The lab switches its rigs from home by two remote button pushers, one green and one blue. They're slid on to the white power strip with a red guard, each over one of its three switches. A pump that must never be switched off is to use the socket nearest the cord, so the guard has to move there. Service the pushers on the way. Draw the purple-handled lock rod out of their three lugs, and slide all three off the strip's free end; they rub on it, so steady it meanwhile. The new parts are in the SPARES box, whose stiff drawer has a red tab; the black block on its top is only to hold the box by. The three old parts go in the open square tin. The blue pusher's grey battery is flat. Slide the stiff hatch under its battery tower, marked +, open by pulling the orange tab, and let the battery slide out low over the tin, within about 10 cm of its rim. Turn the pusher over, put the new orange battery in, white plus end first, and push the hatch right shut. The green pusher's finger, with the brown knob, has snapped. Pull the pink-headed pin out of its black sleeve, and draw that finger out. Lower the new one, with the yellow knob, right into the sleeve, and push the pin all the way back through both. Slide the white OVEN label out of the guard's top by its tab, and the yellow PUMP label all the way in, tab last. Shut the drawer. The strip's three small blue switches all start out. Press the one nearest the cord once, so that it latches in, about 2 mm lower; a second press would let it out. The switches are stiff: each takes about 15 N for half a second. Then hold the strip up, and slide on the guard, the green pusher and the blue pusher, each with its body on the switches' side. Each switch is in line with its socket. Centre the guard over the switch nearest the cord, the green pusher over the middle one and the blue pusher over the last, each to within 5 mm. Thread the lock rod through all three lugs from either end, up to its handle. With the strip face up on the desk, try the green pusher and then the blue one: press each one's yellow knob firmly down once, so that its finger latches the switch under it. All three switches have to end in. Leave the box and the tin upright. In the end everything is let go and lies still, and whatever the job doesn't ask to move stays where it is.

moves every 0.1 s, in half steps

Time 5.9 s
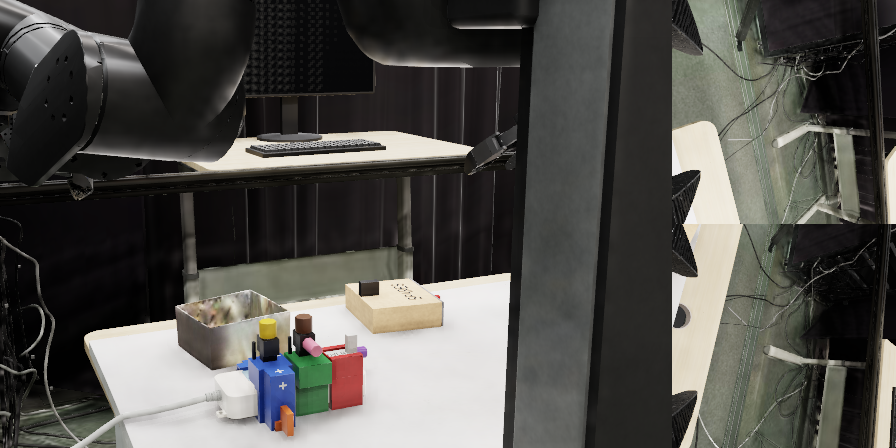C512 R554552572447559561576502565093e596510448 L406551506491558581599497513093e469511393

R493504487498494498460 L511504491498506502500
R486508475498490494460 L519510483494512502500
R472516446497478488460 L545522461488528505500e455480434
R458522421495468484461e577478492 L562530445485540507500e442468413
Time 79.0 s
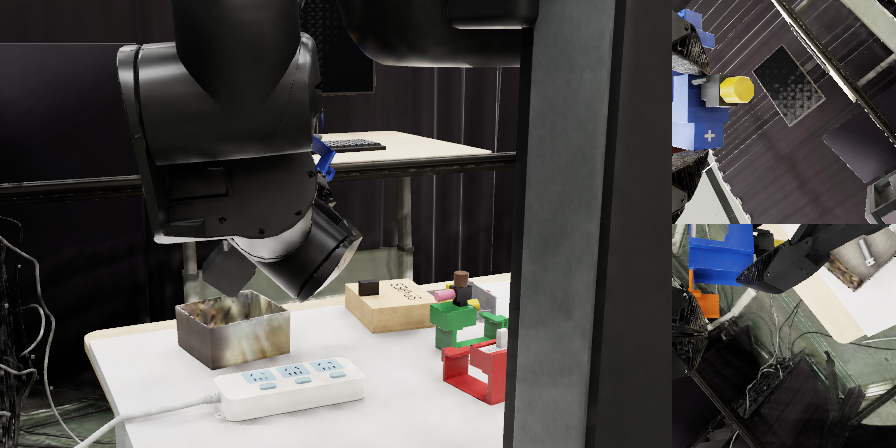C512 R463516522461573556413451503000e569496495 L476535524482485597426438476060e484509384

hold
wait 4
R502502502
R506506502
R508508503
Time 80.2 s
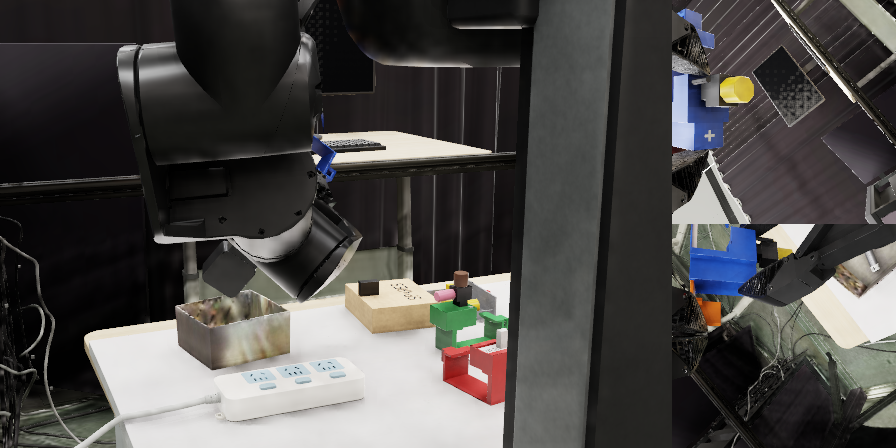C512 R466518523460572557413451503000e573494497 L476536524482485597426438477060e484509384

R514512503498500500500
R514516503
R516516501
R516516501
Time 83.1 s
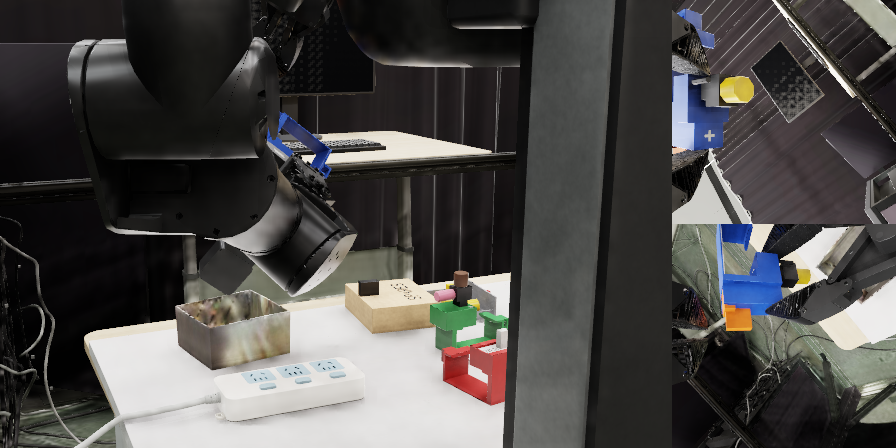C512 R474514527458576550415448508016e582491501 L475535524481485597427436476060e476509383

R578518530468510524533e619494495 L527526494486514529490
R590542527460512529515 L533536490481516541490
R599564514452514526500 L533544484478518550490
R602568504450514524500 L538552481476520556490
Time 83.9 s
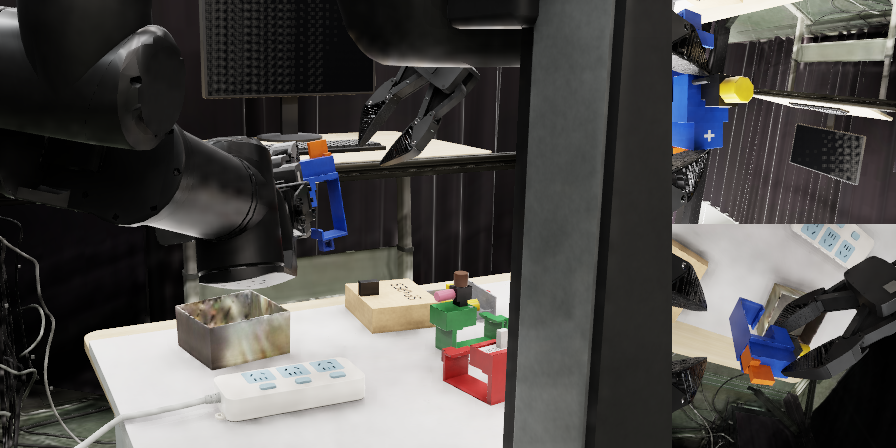C512 R509538525438578506439447559040e629481488 L487546520511504599485401505060e462506379

R598580473447516508500 L529550482487528561490
R598582471443516506500 L529548482491530560490
R598580473444514504500 L527548482496532558490
R598582473446512500500 L525550482496532558490
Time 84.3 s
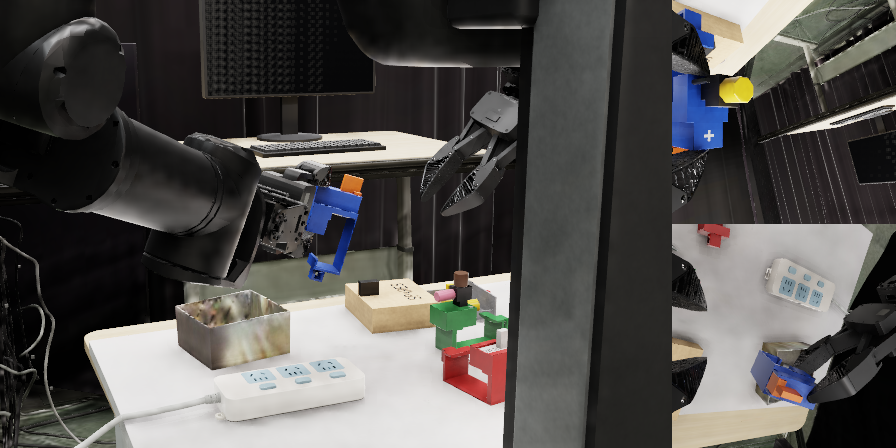C512 R532556516434571477448478583040e636477482 L494555516530518594535406507060e451504383

R580570478454510499500e487530481 L525552482498534556490
R560558480462510499500e481534485 L525550482500536556490
R533534490478508500500 L521548482504538554490
R516518497490504499500 L523542482506538553490e472492526
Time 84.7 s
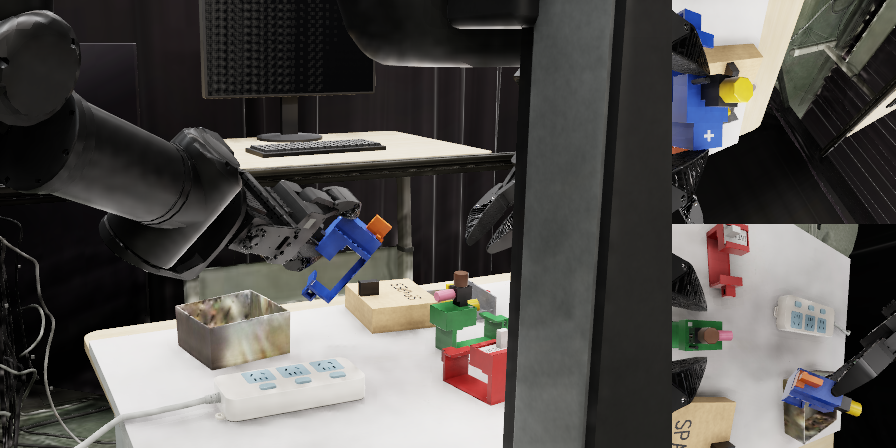C512 R544567513433565464452500588040e634481480 L501563513546530584568427489060e442502389

L519542485508540551490e476492530
R494498502 L515538489510542549490
R492494503 L502544494514544547490
R492494503 L496550498517544543490
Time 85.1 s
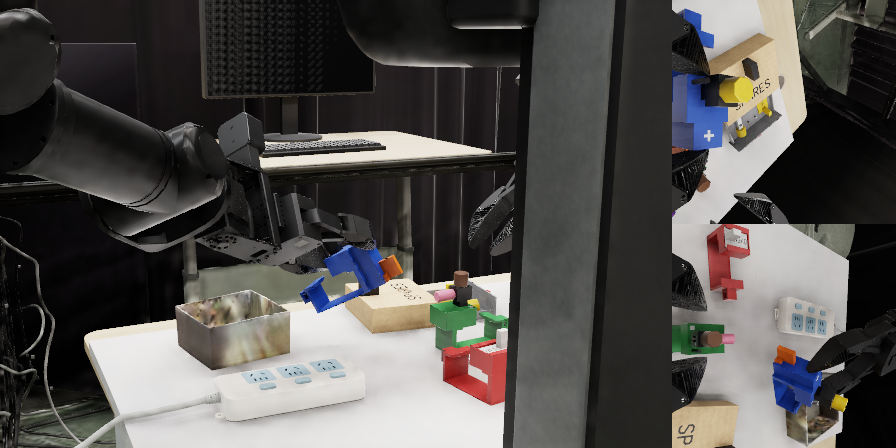C512 R545568512433565464453501588040e634481480 L505570510559540570579456458060e437500397

R492496503 L492556497517544541490
R492496503 L492556499519546542490
R494496502 L494554502521548538490
R494496502 L494554504522548534490
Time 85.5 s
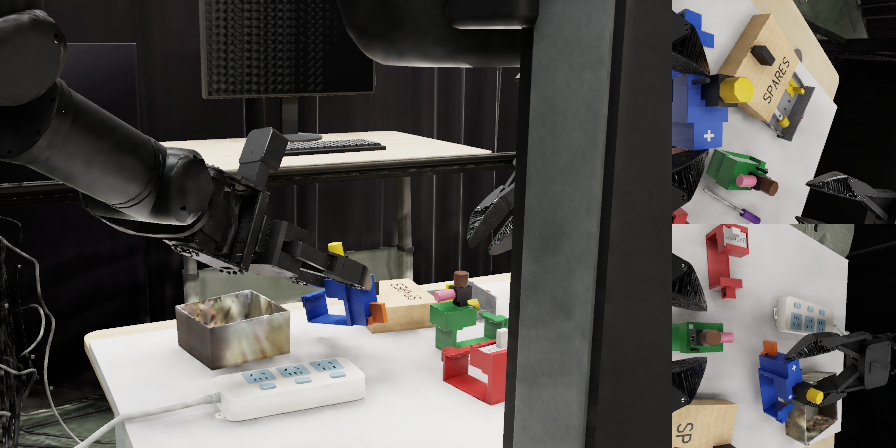C512 R545567512433565464453500588040e634481480 L505580510569549553566485427060e436499408

R494498502 L492552501518538527490
R494498500 L492548501514530521490e523508540
R494496502 L494538500509518513490
R496496502 L494528504504506506490
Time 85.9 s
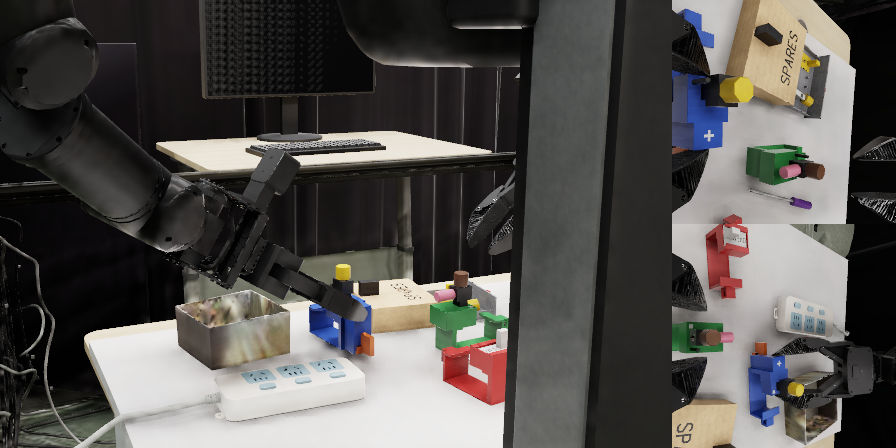C512 R545567512433565464453500588040e634481480 L505588510573553543552499414060e439500415

R496498502 L494518504
R494498500 L496512502
R494498500 L496508500502500502523
R496498502 L496506500502500502523
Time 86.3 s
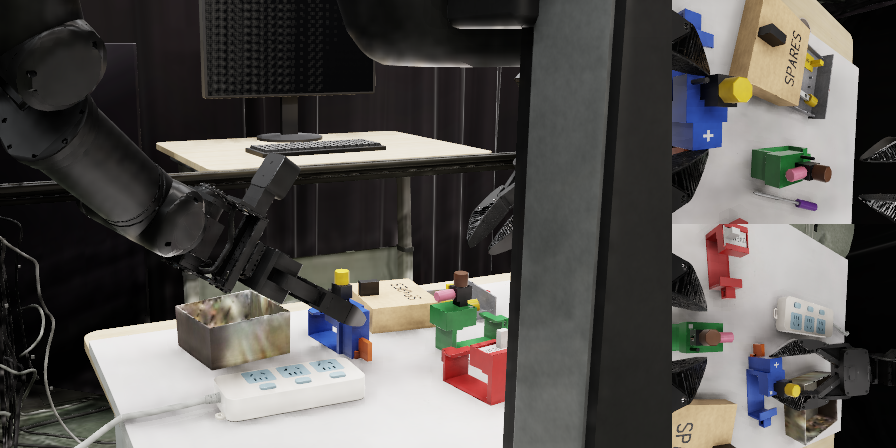C512 R545567512433565464453500588040e634481480 L505589510573554543551500414067e440501417

R496496502 L496504500502498500520
R494498502 L496506498500498500509
R494498500 L496508498
R496496502 L496510496
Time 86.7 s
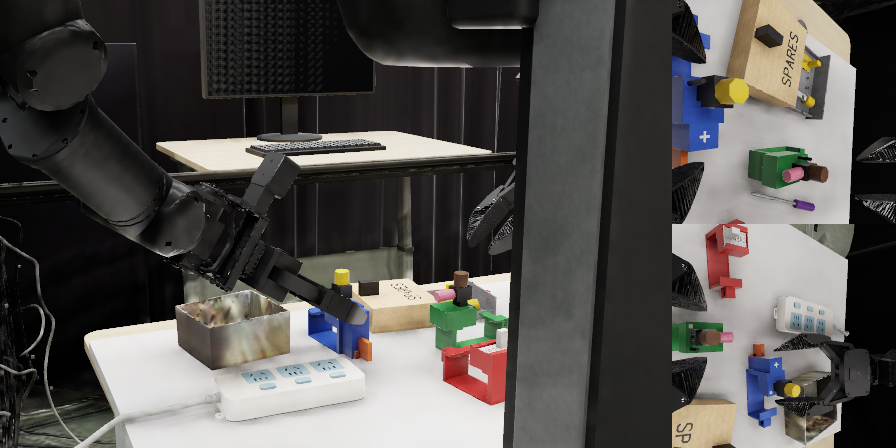C512 R544567512433565464453500588040e634481480 L505589510573553543551500414082e440501417

R496498502 L494508496
R496498502 L494508496
R496498500 L494510496
R496498502 L494510496
R494498502 L494508496
R496498500 L496508498
R496496502 L496508498
R494498502 L494508496
R494498502 L494508496
R496498502 L494508498
R496496502 L494508496
R496498502 L494508496
R496498500 L496508498
R496498500 L494508498
R494498502 L494508498
R494498502 L488504493
R496496502 L485498489
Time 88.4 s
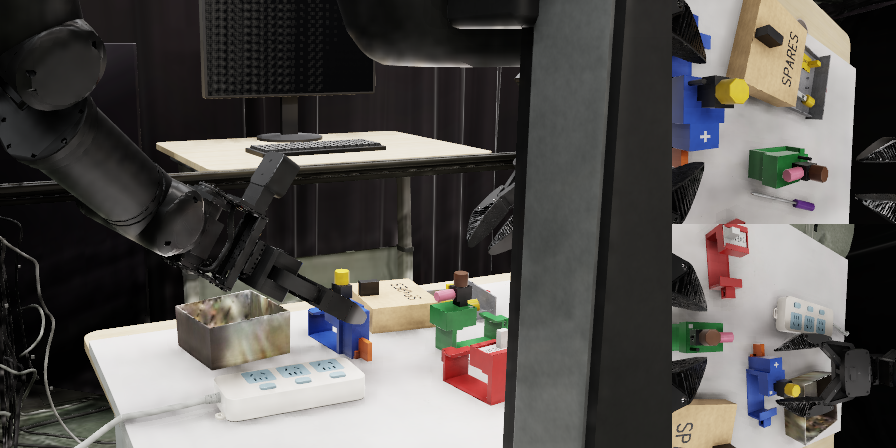C512 R544567512433565464453500588040e634481480 L505589510573553543551500414082e440501417

R496496502 L471486482
R496498500 L462478477
R496500500 L460454477500500504500
R494504502 L466432477498500506500
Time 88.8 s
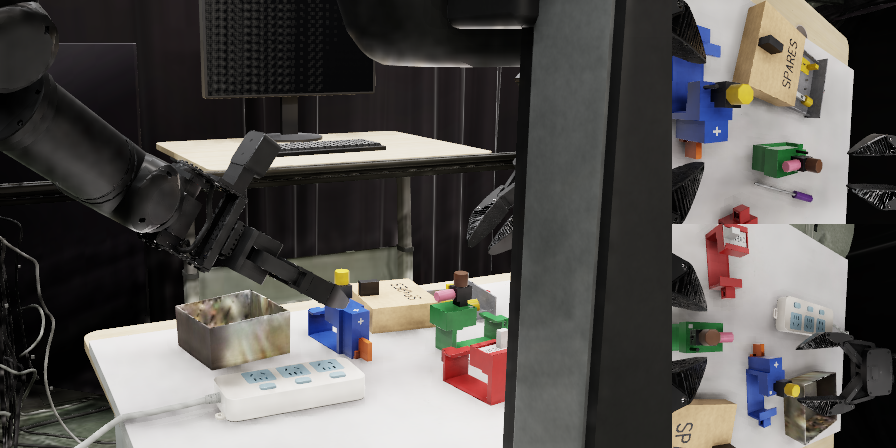C512 R544567512433565464453500588040e634481480 L499582507573554542551500414082e433497411

R494510502 L493420487499502508500
R494514500 L514420495499502508500
R496514500 L554450498498502506460
R496512502 L576484500497502508460e523520510
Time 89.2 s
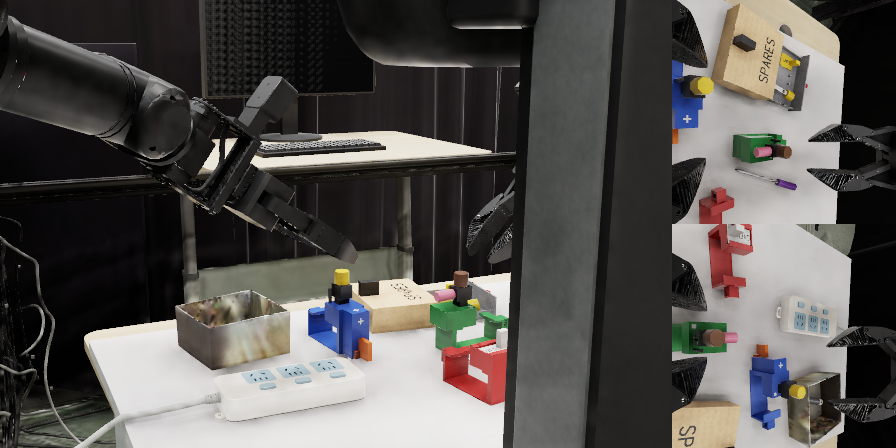C512 R544570512433565464453500588040e632483479 L504568505570560539549500413066e427492408

R496506502 L603522494497502508460e551540520
R496500502 L613540495498502506477
R496498502 L595544489496502504490
R496498502 L571536493496500504500
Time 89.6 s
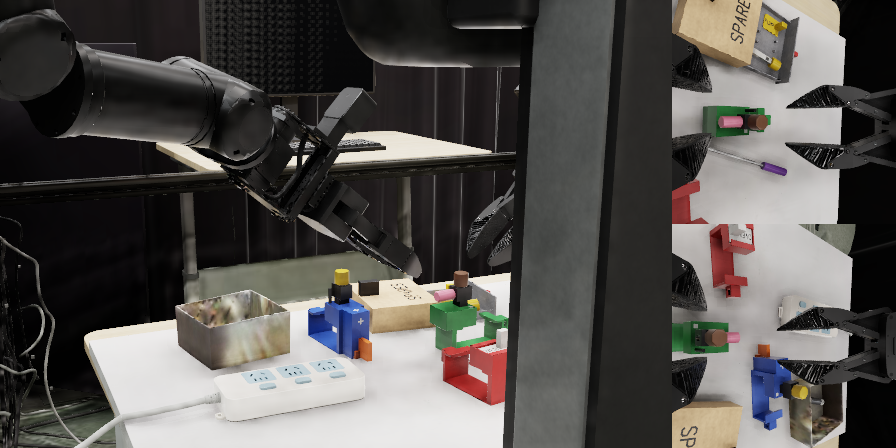C512 R544571512433565464453500588040e632484479 L524573504568563537548500412034e436499413

R494498502 L534526497
R496498502 L516516495
L498514498
L498512498
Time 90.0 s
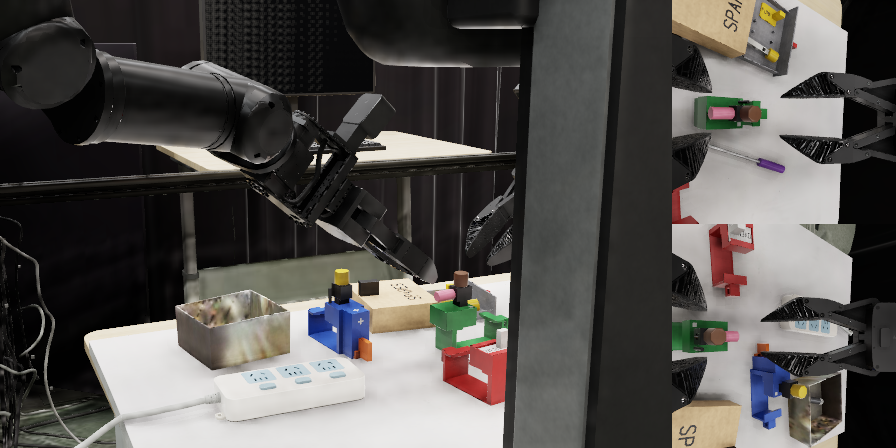C512 R544571513433565464453500588040e632484479 L528574504568564536548499412034e439500415

L496512498
L496512498
L496512498
L496510498
L496510498
L498508498
L498506498
L498506498
L498506498
L498506498
L498506500
L498506500
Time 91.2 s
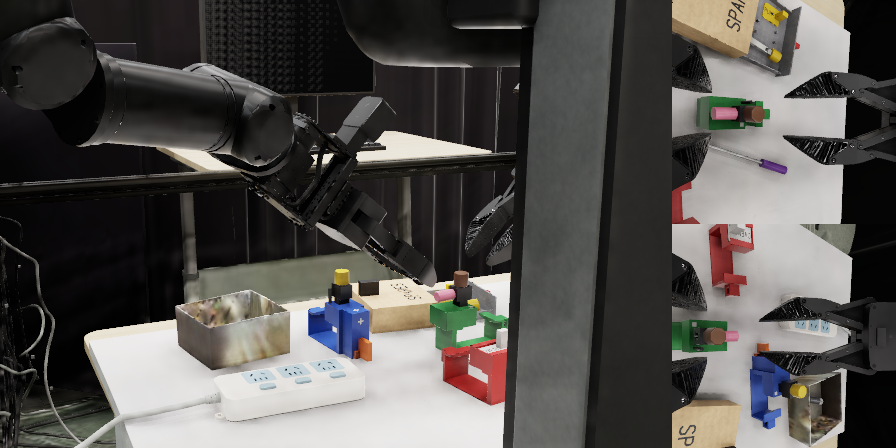C512 R544571513433565464453500588040e632484479 L527575504567564537548500412034e439500415

L498504498
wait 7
R496504498 L504504502
R492508497 L508508505
R486514493 L517512507500502500500
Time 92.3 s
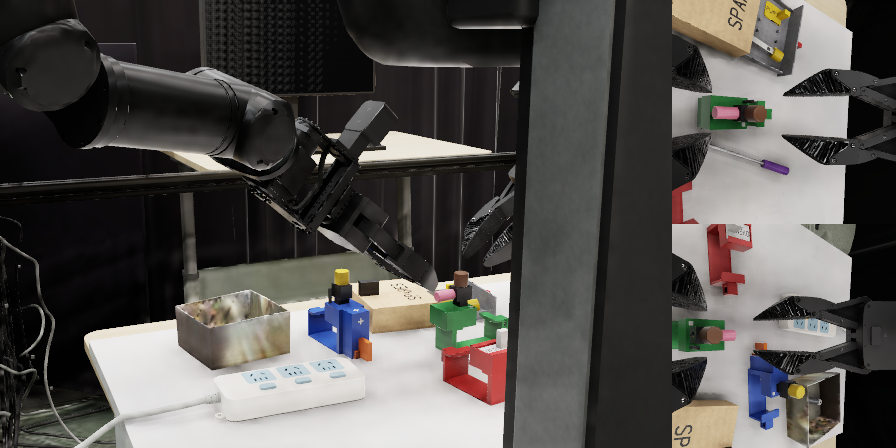C512 R543572512433564464452499588040e631485479 L528577504567564537548500412034e440501415

R483520491 L521518512
R481524489 L525520514
R479524490 L525520516
R485518493 L521516514
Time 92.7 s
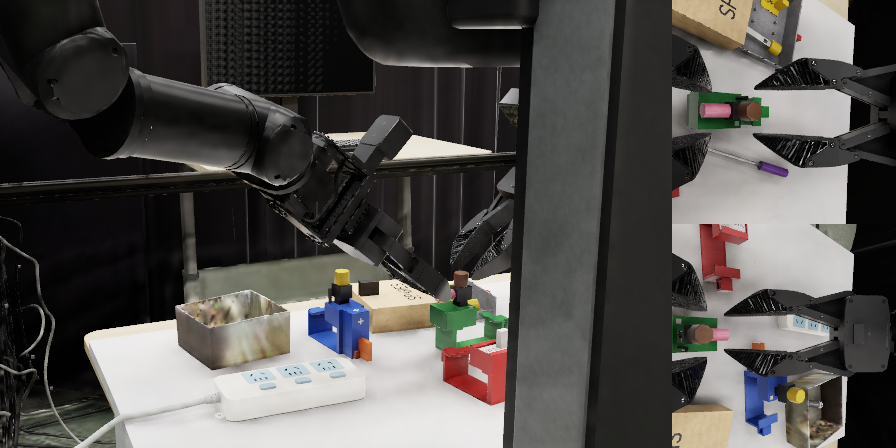C512 R539575510433564464452500588040e628488479 L532581506567564536548500412034e445503418

R490512493 L515512511
R498510498 L509506509
R500506498 L506500506
R500504500498502500460 L502498506502502500466
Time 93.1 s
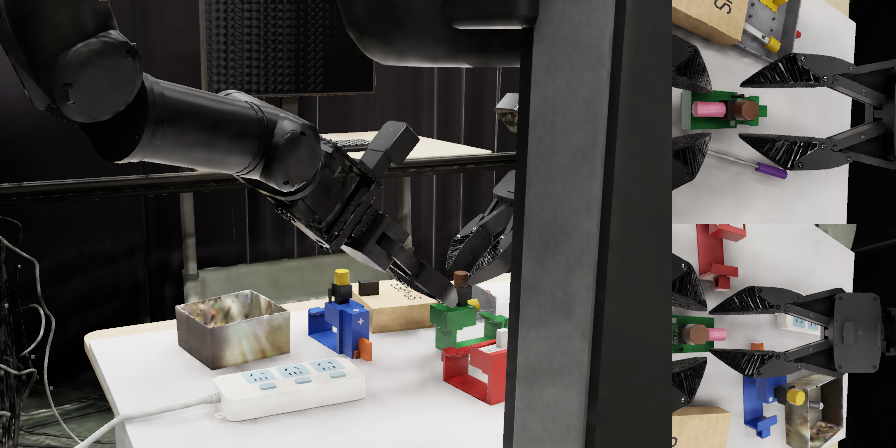C512 R537577510433564464452500588040e627489479 L535583507568564536548499412034e447503419

R500502500498500500460 L500498504502502500466
R502502500498500500470 L500498502500500500476
R502502500500500500484 L502498502500500500489
R502502500500502500484 L502496502500500500489
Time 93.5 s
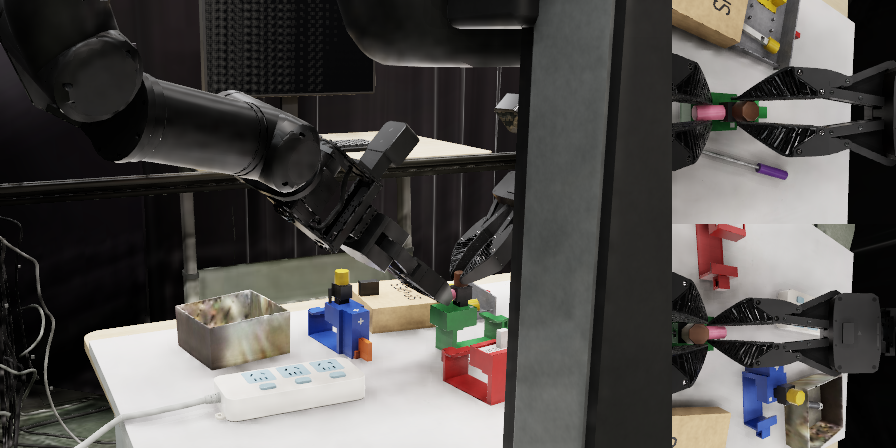C512 R537577510432564463452500588017e627489479 L534583507567564536547500412012e447503420

R502502500500502498484 L500496502500500500489
hold
L502498502
L502498502
